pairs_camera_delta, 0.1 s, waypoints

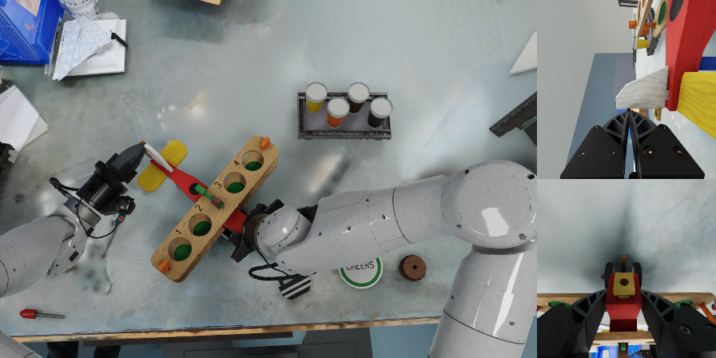R -60 98 950, -40 1 91, -61 75 -27, 40. L -272 -67 941, 59 -75 28, 0 35 94, 5. Camera 1026, 0 -34 -94

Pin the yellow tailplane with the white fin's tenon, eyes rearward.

R: position x=+0 y=+0 z=+0 rotation rx=+0.0 ry=+0.2 rz=-0.6 grip=-40 | L: position x=+0 y=+1 z=+2 rotation rx=+0.3 ry=+0.9 rz=+0.5 grip=-5
